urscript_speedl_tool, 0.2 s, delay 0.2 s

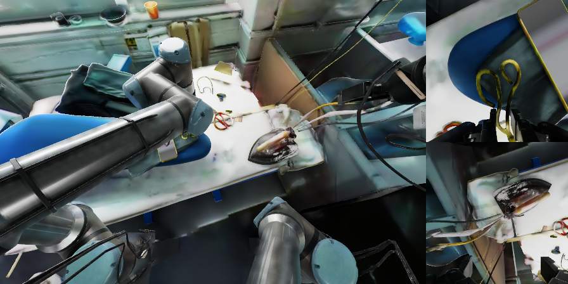R 368 348 303, -1 89 45, -100 0 -1, 87. L -96 582 403, 0 100 0, -99 0 15, 22. Camera 751, -1 88 47, 100 1 0

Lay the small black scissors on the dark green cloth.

speedl(in_tool([0.000, 0.000, 0.000, 0.00, 0.00, 0.00]), a=5) # right
rq_move(0) # right
speedl(in_tool([-0.003, -0.001, -0.001, 0.00, 0.00, 0.00]), a=5) # left
rq_move(255) # left
